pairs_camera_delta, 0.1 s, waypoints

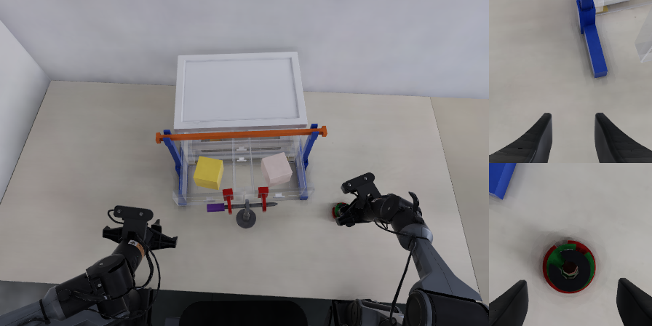R 302 126 874, -11 10 99, 92 -37 14, 66. L -235 150 778, 0 -25 97, 99 16 4, 30. Camera 937, 0 -41 -91

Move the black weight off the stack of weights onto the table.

R: position x=+1 y=+9 z=+1 rotation rx=-1.7 ry=-0.5 rz=+1.4 grip=+1 | L: position x=-8 y=+10 z=+5 rotation rx=-2.1 ry=+1.8 rz=-6.6 grip=+1
